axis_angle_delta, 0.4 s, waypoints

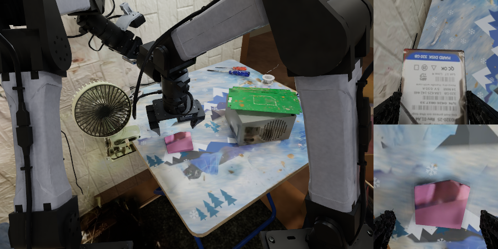R 314 34 59, 22 6 -97, 21 -98 -1, 93. L 549 144 178, 46 -50 -74, -74 -68 0, 67. Camera -153 12 461, 76 -1 -64, -5 -100 -4

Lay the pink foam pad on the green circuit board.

right position: -1.8 -1.6 -5.5; rotation: -0.61 0.79 0.07 5.8; gripper: 9.4
left position: 0.0 0.0 0.0; rotation: -0.05 -0.96 0.28 0.1; gripper: 5.6
